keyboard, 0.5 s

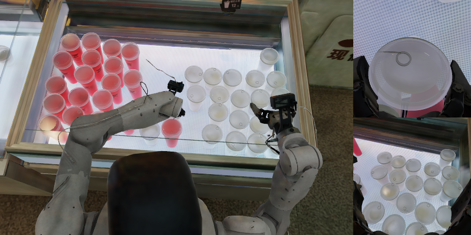R 330 881 443, -18 25 95, 98 -2 19, 126. L 0 1195 540, 9 94 33, 95 2 -31, 101. Camera 1331, 1 92 39, 100 -1 0

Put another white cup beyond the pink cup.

L> f10 x24
